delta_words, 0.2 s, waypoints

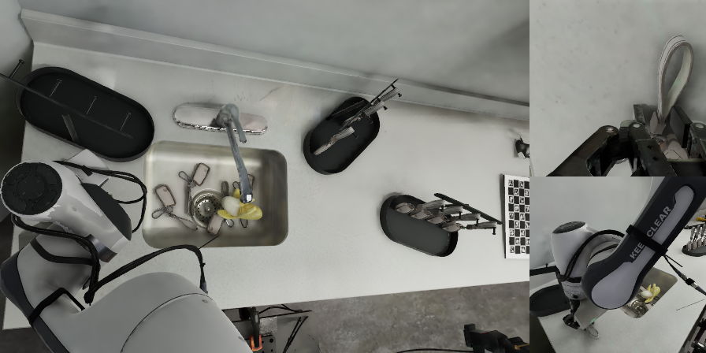R -120 847 76, 2 100 5, -100 2 -2, 31. Camera 1018, 35 92 17, 93 -36 0

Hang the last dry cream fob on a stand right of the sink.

R left 3 down 1 away 1 tipaway 1 cw 1 tipleft 1 close 1
